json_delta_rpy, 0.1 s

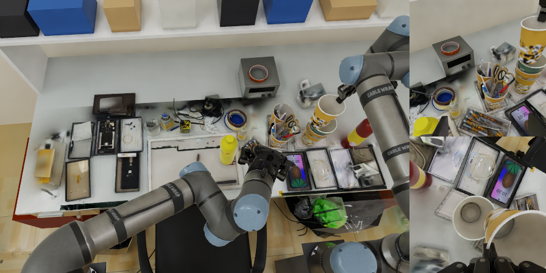R 521 -518 307, -12 21 -97, -39 89 24, 3. L 337 -215 338, 71 -35 -61, -47 -88 -4, 87. Camera 5 8 1220, 41 -4 -91, -9 -100 0

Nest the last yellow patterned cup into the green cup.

{"right": {"position": {"x": -0.1, "y": 0.5, "z": 0.0}, "grip": 0.00}, "left": {"grip": 1.00}}
